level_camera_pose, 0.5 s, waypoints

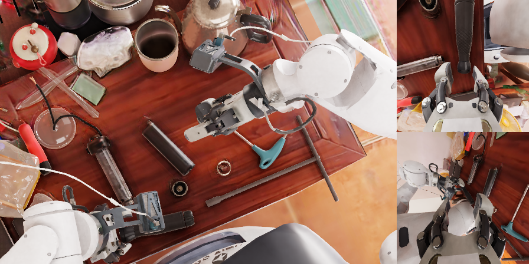R -4 1017 219, -80 53 -27, 32 77 56, 55. L -139 1177 58, 33 94 9, 25 1 -97, 48. Camera 1205, 0 98 21, 100 0 0
R499754305420553473532577556055 L465794265533594509525501403048

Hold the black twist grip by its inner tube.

L466796264534594508524500403016
